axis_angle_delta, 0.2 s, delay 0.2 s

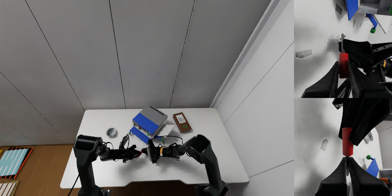R 263 57 57, 24 85 -46, 64 22 74, 5. L 237 88 77, 18 -84 -52, 28 -46 84, 15. Camera -84 59 985, 67 -3 -74, -3 -100 2

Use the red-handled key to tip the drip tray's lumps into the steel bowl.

right rotation: -0.73 0.30 0.61 0.2; gripper: 2.0
left position: 0.0 0.0 0.0; rotation: 0.19 -0.73 0.66 0.1; gripper: 0.0
